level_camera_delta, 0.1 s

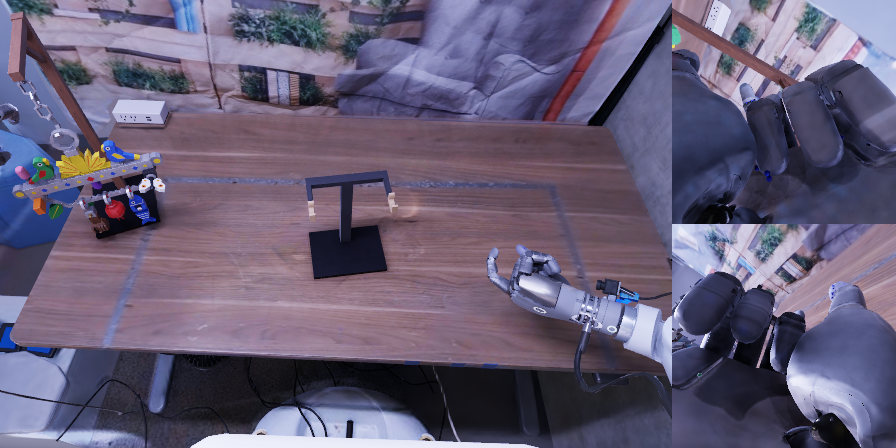R 327 697 434, -15 2 99, 99 5 15, 39, tips -52 -140 241, -48 -187 240, -19 -135 143, 4 -133 146, 21 -137 140. L -561 514 545, -42 69 59, 18 -57 80, 46, tips -84 139 217, -86 197 218, -35 141 113, -14 141 110, 7 145 107. Camera 881, 0 81 58, 100 0 0

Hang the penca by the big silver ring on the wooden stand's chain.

R500500500500500500502t500500500i500501500m500500500r500500500 L485505501488492486496t500501500i501498500r500500500l500500500
